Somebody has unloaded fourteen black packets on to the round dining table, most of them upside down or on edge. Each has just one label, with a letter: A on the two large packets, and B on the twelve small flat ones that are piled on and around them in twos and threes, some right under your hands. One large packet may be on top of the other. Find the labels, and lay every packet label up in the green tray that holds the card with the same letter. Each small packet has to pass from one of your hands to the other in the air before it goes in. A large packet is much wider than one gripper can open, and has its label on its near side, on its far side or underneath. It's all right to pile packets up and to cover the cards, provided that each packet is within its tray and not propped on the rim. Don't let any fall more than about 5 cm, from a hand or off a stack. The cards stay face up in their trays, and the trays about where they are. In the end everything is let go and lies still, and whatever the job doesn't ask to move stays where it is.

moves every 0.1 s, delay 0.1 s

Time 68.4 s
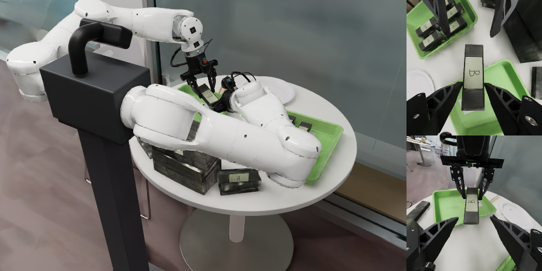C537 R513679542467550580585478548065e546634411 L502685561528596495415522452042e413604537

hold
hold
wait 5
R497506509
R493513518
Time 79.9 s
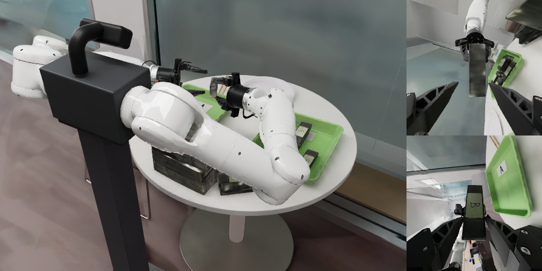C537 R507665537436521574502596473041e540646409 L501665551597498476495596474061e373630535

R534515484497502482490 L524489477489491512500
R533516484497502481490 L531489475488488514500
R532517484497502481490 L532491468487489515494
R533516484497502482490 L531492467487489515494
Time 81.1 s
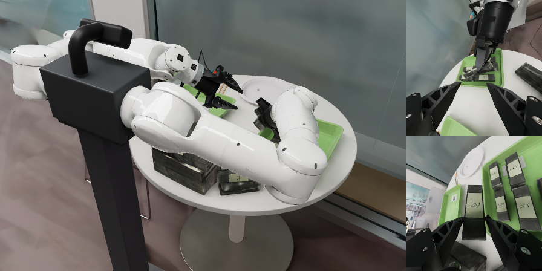C537 R549687517483568571567561458041e543629394 L529668520579560514475553419051e402627538

R532518483496502482490 L512521464486487515500
R531519482496502482490 L511523464487487515500e550476488
R532518483496502482490 L507530465488486517500e550479483
R532519482496502482490 L505535461488485518500e549494475
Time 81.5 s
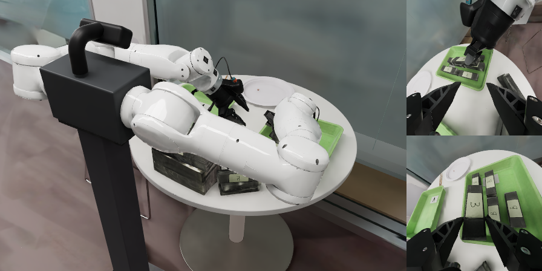C537 R563694511505573568579538453041e543626391 L534676505562577513482530406051e422628532

R533519482496502482490 L503538461488485518500
R532520481495502482490 L501538461488486517500
R529518483496502484490 L499537465489488515500
R527516484496502485490 L497535469490489513500e526493478
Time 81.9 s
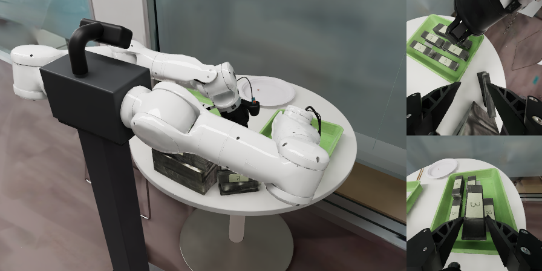C537 R577701504526573564585513449041e543625390 L535691487539592507497509400051e438628521

R519512488497502490490 L497526480493492509500e518487486
R511508493499501495490 L498516492498496505500
R506504497 L499508498500497502500
R503502498 L499503499
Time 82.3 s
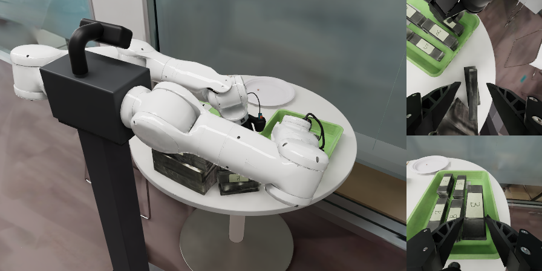C537 R583705501537570561585501448041e542626390 L534699479528596502506500400051e445626516

hold
R501501499
R501501499
R501501499
R501500499
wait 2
R503513502 L500512501
R505525505 L500524501500501500500
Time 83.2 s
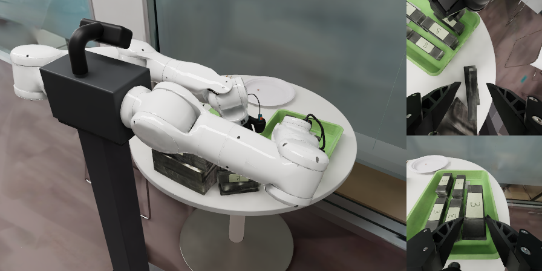C537 R584706501537570561585501448041e542627390 L534700479528596503507501400051e445627515

R504531505 L500531501
R505528504 L502530501e504504493
R504520502 L502521500e506497494
R502511501 L502513503
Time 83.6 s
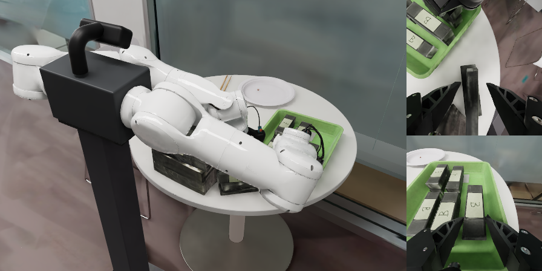C537 R585717502537570561585501448041e542634394 L534711479528596501506500400051e446630513

R501503501500500499514 L502505502500500500460
R500501501500500499513 L501502501500500500460
R500500501500500500509 L501501500500500500471e503492499
L500501500500500500487e504490499
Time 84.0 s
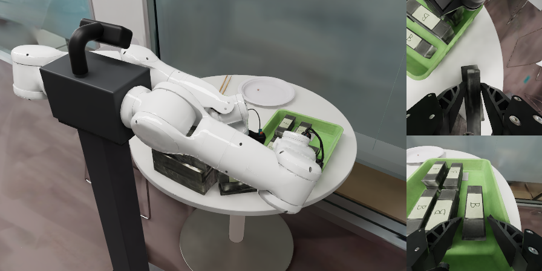C537 R586719502537570561585500448052e541636394 L535713480528596502507500400023e447629512

R499494499 L499495501500501501487
R498488498 L499488501500501501487
R498478497 L502477500
R498471496501500501500 L502471500
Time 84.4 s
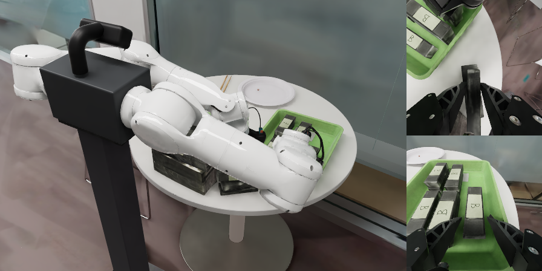C537 R585716502537570561585500448052e542633393 L534711480526596502506500400023e448626513

R501468494504498505500 L508472505499497497490
R503471492506496508500 L514475509499495496490
R505473491509496510500 L525475521497490493490e501485503
R503476491511496512500 L534472530495485490490e500487503
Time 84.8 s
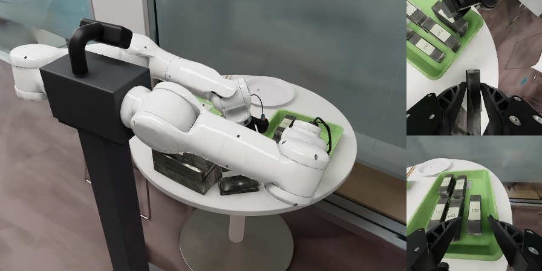C537 R585704499528569567587512452052e542624389 L538701482530595502511498401023e447622515

R499479493510495513507 L533472538495483489490
R494480496510495513507 L530474538495483489490
R487481501510495514507 L524476540495483489490
R483484503510495514500 L519478541494483489490
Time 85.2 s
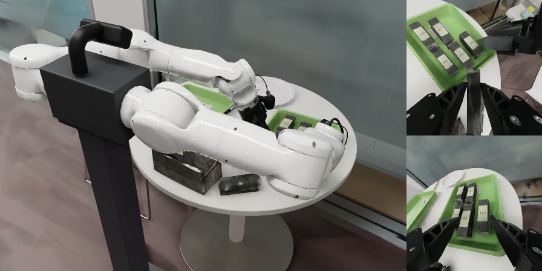C537 R582695498509561579585536462059e542617386 L550691497543590504533489406023e445619517

R476487507510495514506 L512482543494483488490
R471488509510496513500 L508485543494483488490e482511515
R463489514511495514500 L501488542494484489490e478514517
R456491518511494515500 L496490542494484489490
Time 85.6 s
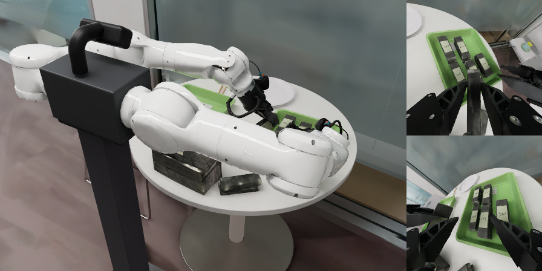C537 R572689502492548587578557476065e542617385 L555684516555583510552475418023e439622523

R450492522511494515500 L489493545494483488490
R445493525511494514500 L485495546494483488490
R445495525510495513500 L482499541495486490490
R447496524508495512500 L481499536496488491490
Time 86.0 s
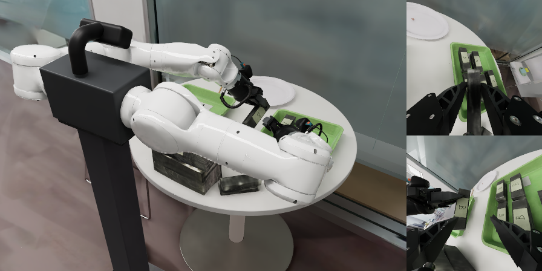C537 R552686511477530592566575492065e542623387 L549683535564574519565460436023e427627530

R462498517506497508500e495525502 L486499524497492493490
R476498511504498505500e494521500 L492498514498495495490e486509503
R491498505 L498497504499498497490e494506500
R497498502 L501497501
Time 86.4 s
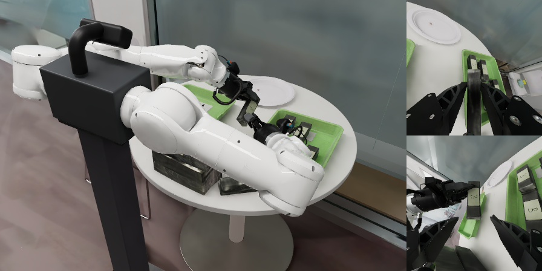C537 R538685517470521593558581500065e540631388 L544683545567570524569453444023e419631533

L502496499
L502496499
L502496500
L502496500
L502497500
hold
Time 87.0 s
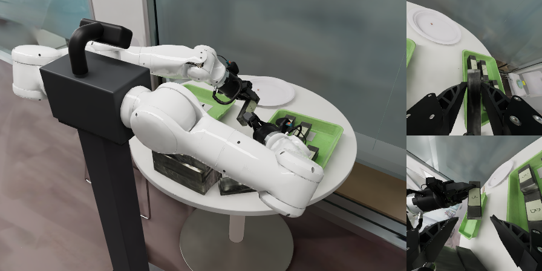C537 R538685517470520593558581501065e540632389 L544683545568570524569452445023e418632533

hold
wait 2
R497502511
R494504522
R493503527
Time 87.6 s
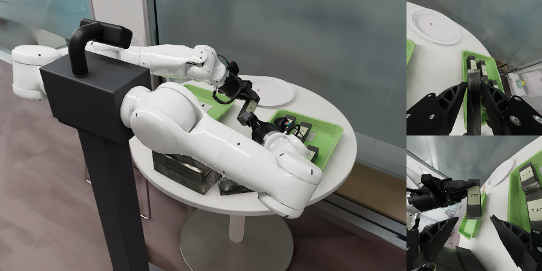C537 R536686520470521593558581500065e540634390 L544682545568569524568452445023e418632533

R495504526
R496504518500500500492
R498502512500501500492
R500501506500501500463
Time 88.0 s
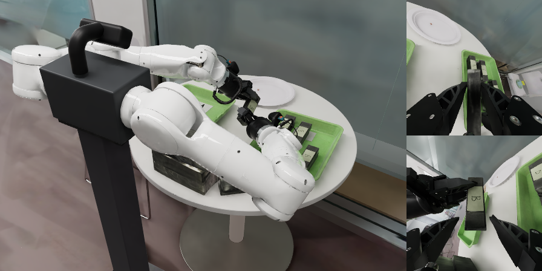C537 R534687529470520593558582501061e539642395 L544682545568569524568452445023e418632533

R500501502500500500467
R501501501500500500481
R500500501500500500486
R500500501500500500486 L500500500500500500521
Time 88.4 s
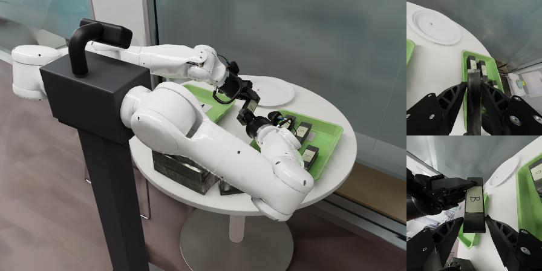C537 R534688530470521593558581500041e539643396 L544682545568569524568452445023e418631533

R500500500500500500486 L500500500500500500521
R500500500 L499500500500500500516
hold
L495495498
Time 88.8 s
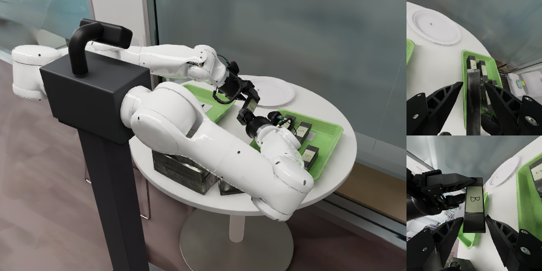C537 R533688530470521593558581500041e539643396 L544682545568569524568452445042e418631533

L490491498
R509503500498501497490 L487483495
R518506500495502495490 L485478493500501500500
R537513499488503489490 L496476487501505503500
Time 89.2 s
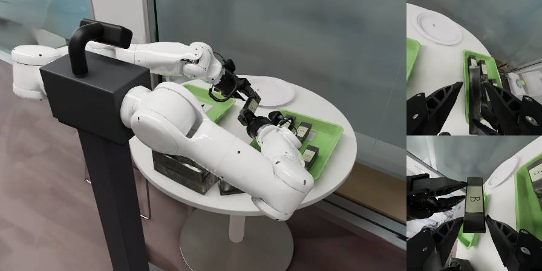C537 R535689530472523593560580498041e539643397 L540679543567570524569453445042e416630534

R552518499483505484490 L508477484503508506500
R563517500482506481490 L519480479504511507506
R563518499482506481490 L522486478504512509506
R564518500481506481490e502508524 L519494475504512510510
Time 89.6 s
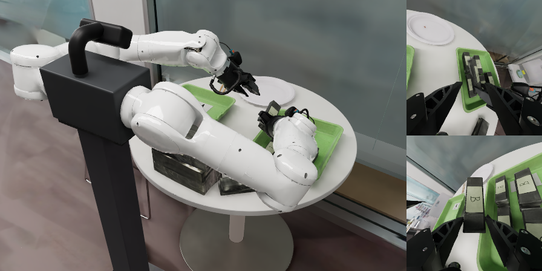C537 R557697529486551585576561476041e541641401 L543671535563575518564461434046e421624533

R563519500481506481490e501510530 L515499473505513510507
R565515502482507481490 L510507471505513511510
R565517500481507481490 L507511469505512510507e526498483
R556517500483505483490 L502518466504512510510e521504484
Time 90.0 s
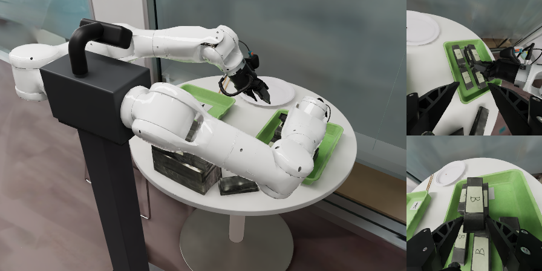C537 R583706528511574567585527456041e542643413 L549672522554583511555475420058e433619528

R550515499485505485490 L499523462503513510507
R535510498489504490490 L494530460504513511500
R521506499493502494490 L489535459505513511500
R511503499497501497490 L484542455504513511500
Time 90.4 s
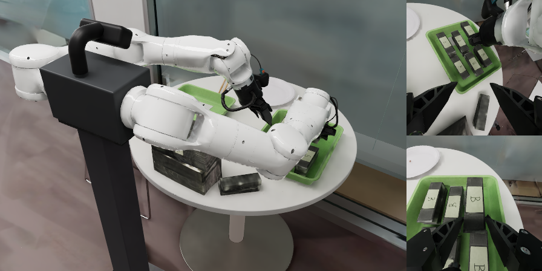C537 R600711528529581551585502448041e542643426 L547682506543590507541487410065e441620521

R502502500 L481547453504513511500
L479548455504512510500
L479545459504511508500
L484533472503508506500
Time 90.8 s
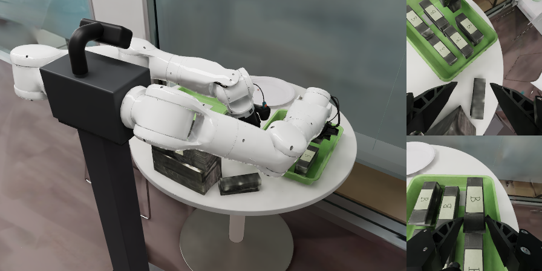C537 R602711528530582549585500448041e542643428 L540700488531595506526497403065e446625515

Re503493500 L489522481501505504500
Re503493500 L495510493
R502499498 L498504498
hold
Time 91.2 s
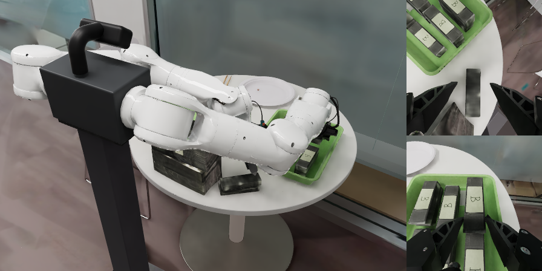C537 R602712528530581549585500448041e543641428 L536707482527596506520500402065e447629512

hold
hold
hold
hold
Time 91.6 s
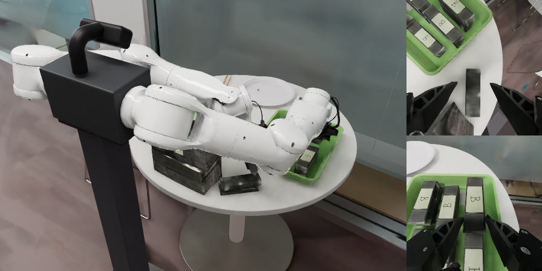C537 R602712528530582549585500448041e543641428 L536707482527596506520500402065e448629512

hold
hold
hold
R503512504 L500511501
R507523507 L500523501
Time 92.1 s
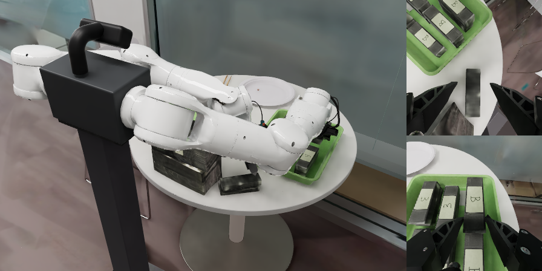C537 R602712528530581550585500448041e542641429 L537708482527596506520500402065e448629511

R506529505 L499529501
R508527502 L501528500
R505519500 L502520501
R502513498 L501513501
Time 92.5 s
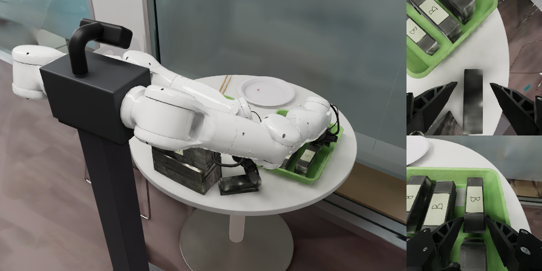C537 R604722531530581550585500448041e540643436 L537718482527596506520500402065e448633509

R501506499500500500514 L501506501500501500460
R500503500500500500509 L500503500500501500460
R500502499499500500505 L499501500500500501474
R500502499 L499501500500500501485
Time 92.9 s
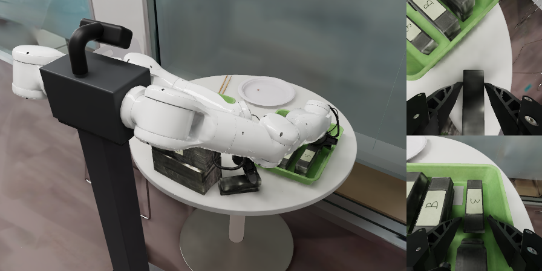C537 R605724531530581550585500448050e539644438 L538720482527596506519500402041e448634508

R499495498 L499494500500500500485
R498489497 L499488500500500500485
R498478497501500501500 L501478500
R497472496502500502500 L502471501
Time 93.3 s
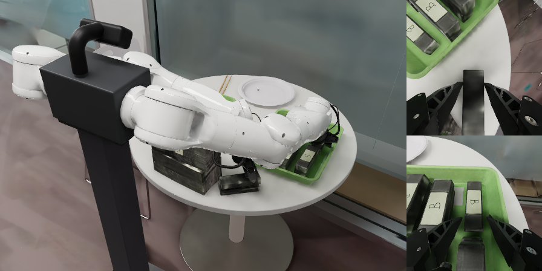C537 R605720530530582549585500448049e541643435 L537717482526596506519501402041e448633509

R496468490507499506500 L507470505497499497490
R494469485511498510500 L511473508495498494490
R492472479514498514504 L518469517490496489490
R487472480517497517500 L525464523485495484490e478491527
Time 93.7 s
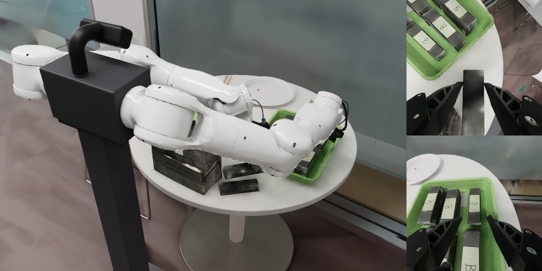C537 R603708525520578559585516450050e544639423 L540706484532595501521493402041e446629514

R484474480518497517507 L524462532483494481490e472494530
R481475482518497516505 L521462533483494481490
R474477485518497517507 L516464533483494481490
R471478487518497518505 L513466533482494481490
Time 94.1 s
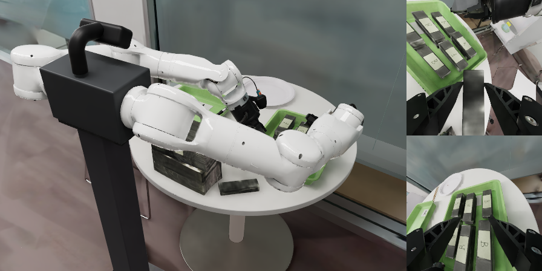C537 R595696518499561579579549463057e545636408 L550691496557581483523464409041e435628524

R466480490517496517507 L506470535482493482490
R462481492517497517505 L503472536482493481490
R457483495518497517500 L498475537482494481490
R453485497517496517500 L494477538482494481490
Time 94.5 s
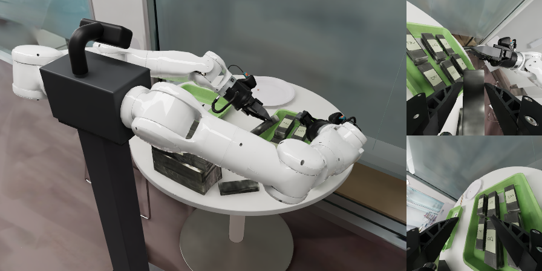C537 R581686515483536592564575483065e543634398 L553679509578555470516437424041e422634530

R447486500517496518500 L489479543482493482490
R444485502518496518500e490513488 L485482543482493482490e475524498
R438488504517496518500e488520491 L481484544482493482490e477525495
R436487508518497518500 L477486545481493481490
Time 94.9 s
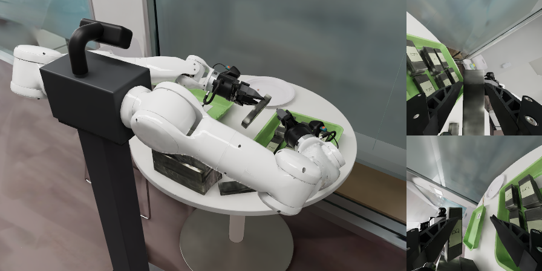C537 R559679515473505596544590507065e540637393 L548669525591523467500417444041e411641531

R438489509517497516500 L475489543484493483490
R442492509515497515500 L475493539485494486490
R459495507509497510500 L482495527490496491490
R473498505505498506500 L488499519494497494490
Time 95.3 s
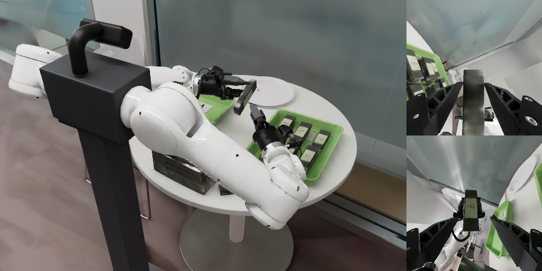C537 R536675519471478593523593529065e535647393 L538665540596495472484408463042e406648529

R489498502503500503500 L495497509497498497490
R495500500 L499500504
L500497501
L500497502
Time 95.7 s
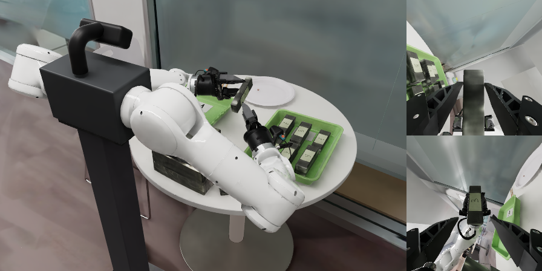C537 R531674520471473592519592533065e534650394 L536665543596490474482408466042e405650528

L500498502
L500498501
hold
hold
hold
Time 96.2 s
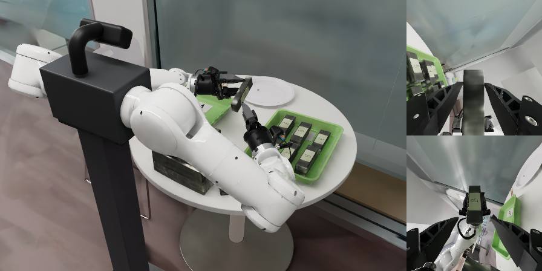C537 R531674520471473592519592533065e534650394 L536664543596490474481408466042e405650528

hold
R497497511
R494495521
R492491526
R492492526
R494494519500499499493
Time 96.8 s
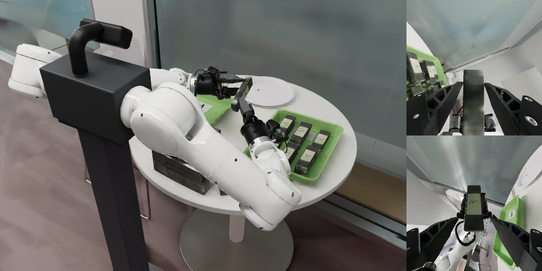C537 R529672528472473592519593533065e533653397 L536664543596490475482408467042e404650528

R496496512500499499493
R498499505500500500463
R498500502500500500467
R499500501500500500480
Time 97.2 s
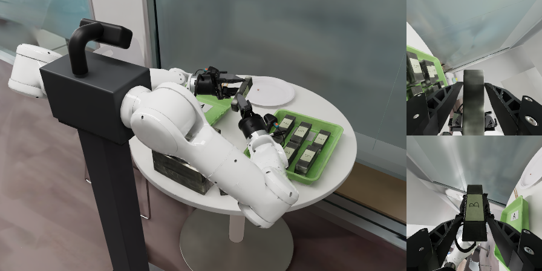C537 R528671532471473592519592533044e533655401 L536664543596490475481408467042e404650528

R499500501500500500486
R499500501500500500486 L500500501500500500521
R499500501500500500486 L499500501500500500521
L499501500500500500516
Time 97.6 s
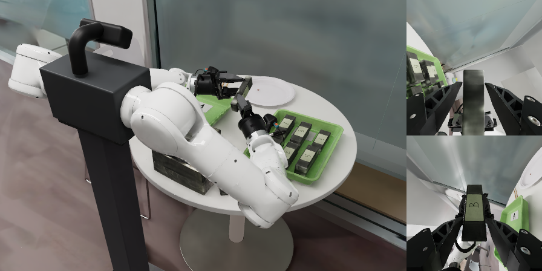C537 R528671532472473592519592533041e533655401 L536664543596490475482408467052e404650528

hold
L494501501
L489501503
R507503500497501496490 L482502504
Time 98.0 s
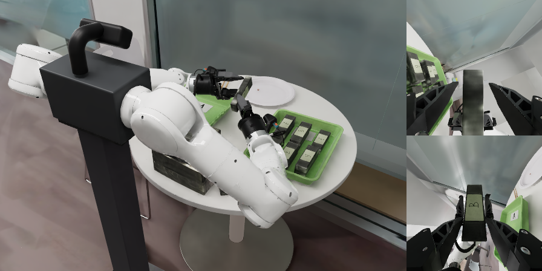C537 R528671532472473592519592533041e533655400 L535664544596490475482408466061e403649528

R514506500494502493490 L479502503501501501500
R530511500489503487490 L491501494506502508500
R541516500485505482490 L505498485511503514500
R551518499482506478490 L517491472515506517500
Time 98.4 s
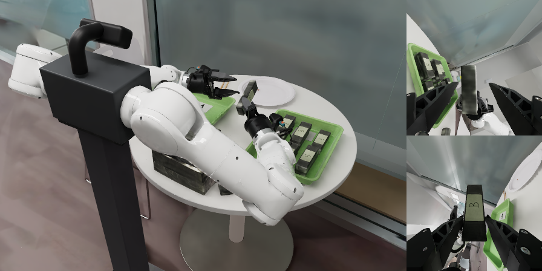C537 R535676532472489595532592520041e536650399 L530666544597500474489408461061e397647530

R551519499481506478490 L521494469517506520500
R553518500481507478490e507489501 L522495466517506520500
R552520499481506478490e505494505 L521498465517507519500
R554517499482507478490 L517503466516507518500
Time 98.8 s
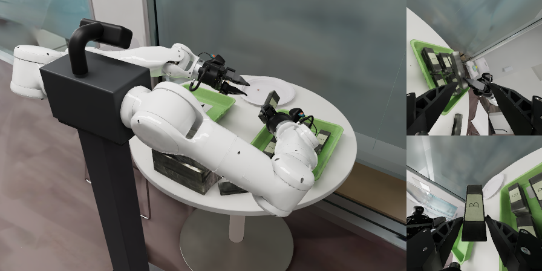C537 R556686532483525595561579491041e540643399 L538665533590534471511420441061e402638535

R554517500481507478490 L515506468515506518500e532483499
R552519499481506478490 L512511467515506518505e534485496
R552519500482506479490 L511510467514506516505
R552520499481507479490 L508515470514506516500
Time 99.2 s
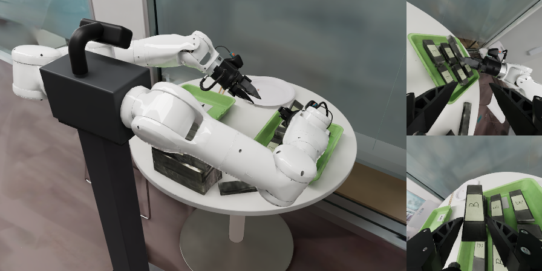C537 R578694531504552585580549466041e542642405 L544668520574562475524440424064e415630534

R552519499481507479490 L505519471514506516500
R546517500483505481490 L502523471513506515500
R541516500484505483490e498507531 L500526471512506514500
R529511499489504488490e497506522 L497530472512505513500
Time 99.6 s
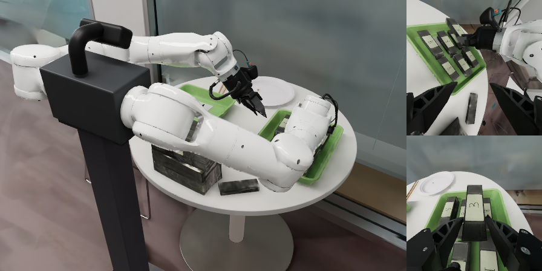C537 R598703531529568567586512451041e543643416 L545676508556581483529461412065e429624529

R518505500495503494490 L495531472512505512500e528488483
R511502498497502497490 L492535471511506512500e525491482
R503501499 L490538473511506511500
L486542472510505510500
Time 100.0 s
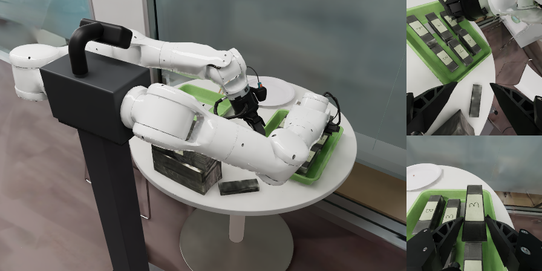C537 R604705531537570561585500447041e542644422 L543689496541591493526481405065e439621522

L484545471510505510500
L483543473509505508500
L484539476507504506500
L488529485505503504500
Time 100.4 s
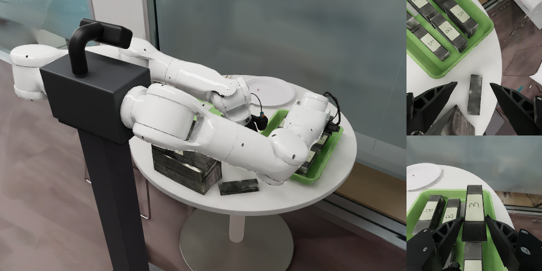C537 R604705531537570560585500447041e542644423 L538706484530595503521496402065e446625515

L492519490503502503500
L496509498
L498504499
hold
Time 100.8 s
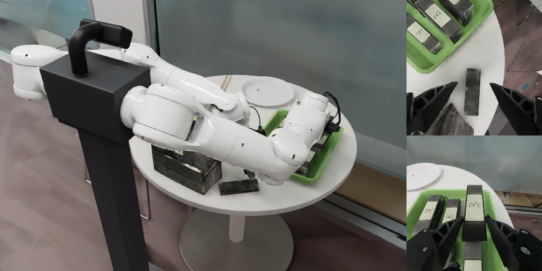C537 R604705531537570560585500447041e542644423 L535712481527596505519500402065e448628512

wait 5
R502513503 L500512501500502500500
R504525506 L500524501500504500500
R503531506 L500530500500504500500
R504529505 L502530500500503500500
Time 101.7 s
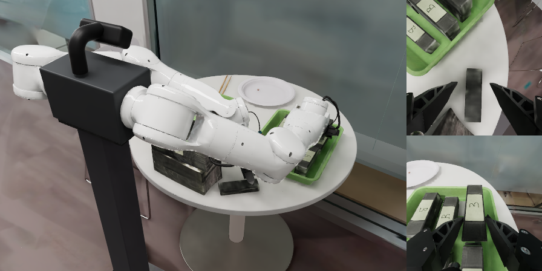C537 R606711532537570560585500447041e541646426 L535718481527596505516501401065e448631510

R502520502 L502521500
R500513500 L501513501
R500506500501499500514 L501506500500500500461
R499503500500499500513 L500503500500500500461
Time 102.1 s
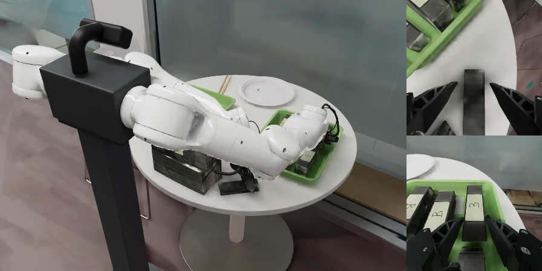C537 R607718533538570560585500447042e539648431 L536726481527596505514501401059e449634507

R499502500500500500509 L501501500500500500473
R499502500 L501500500500500500485
R498495500 L500494500499500500485
R498489499 L500487500499500500485
